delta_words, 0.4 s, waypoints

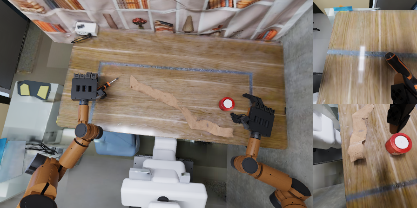R 473 938 131, -31 93 20, -82 -16 -54, 112, tips -95 -58 161, -150 -177 146, -125 -198 143, -37 -90 42, -19 -109 35. L -380 982 283, -2 100 3, -62 -4 78, 69, tips -96 70 152, -116 141 155, -92 161 153, -37 90 42, -19 109 35. Camera 1059, -1 98 18, 100 1 0

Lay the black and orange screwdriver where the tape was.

R right 0 tipaway 0 close 1t501500500m500500500r500500500l500500499 L right 3 up 34 near 2 tipaway 0 close 1t499501499m500501500r500500500l500500500
